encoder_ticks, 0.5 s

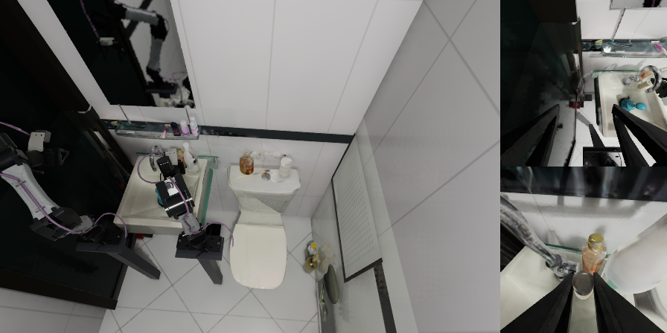R joints 31 90 34 26 16 9, 375 -55 242, 86 20 -48, 22 -98 0, 25. L joints 46 63 91 -80 32 34, 217 324 494, 74 0 -67, 0 -100 0, 72. Camera -338 -482 1302, 56 4 -83, 7 -100 0
2404,3067,2438,2341,2232,2153,25,2568,2764,3080,1133,2415,2440,72

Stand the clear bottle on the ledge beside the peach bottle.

2402,3101,2445,2383,2231,2142,0,2568,2764,3080,1133,2415,2440,71
